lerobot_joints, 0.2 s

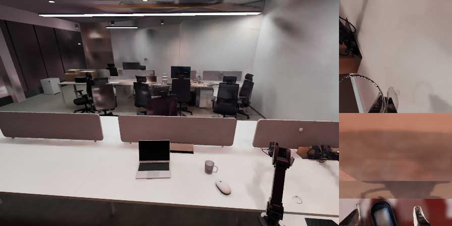R joints -12 165 150 -26 -9 -7, 696 -420 -14, 74 1 -67, 0 -100 -1, 52. L joints -23 123 95 -21 43 113, 453 -15 103, 16 -82 -55, -41 45 -79, 4. Camera -681 869 976, 92 7 -38, 8 -100 0
{"right_j1.pos": -12.2, "right_j2.pos": 164.7, "right_j3.pos": 150.4, "right_j4.pos": -25.7, "right_j5.pos": -9.1, "right_j6.pos": -6.9, "right_grip.pos": 59, "left_j1.pos": -22.7, "left_j2.pos": 123.4, "left_j3.pos": 95.5, "left_j4.pos": -20.8, "left_j5.pos": 42.8, "left_j6.pos": 112.8, "left_grip.pos": 5}

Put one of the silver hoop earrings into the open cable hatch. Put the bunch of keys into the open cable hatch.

{"right_j1.pos": -12.1, "right_j2.pos": 164.4, "right_j3.pos": 149.9, "right_j4.pos": -25.3, "right_j5.pos": -8.8, "right_j6.pos": -6.7, "right_grip.pos": 59, "left_j1.pos": -22.7, "left_j2.pos": 123.4, "left_j3.pos": 95.5, "left_j4.pos": -20.8, "left_j5.pos": 42.8, "left_j6.pos": 112.8, "left_grip.pos": 0}
